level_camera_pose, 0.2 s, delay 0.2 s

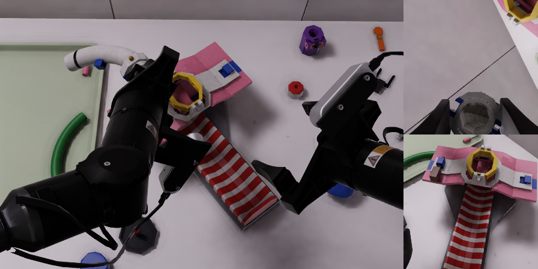R 102 605 281, -58 60 55, 66 -6 75, 98. L -78 588 359, 4 51 86, -50 76 -42, 34. Camera 864, -1 90 43, 100 1 0
R526651320442560555566494575098 L481647340504551586450576458034

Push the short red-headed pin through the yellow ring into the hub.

R526650321442559557566493574099 L486638348496548588526585454023
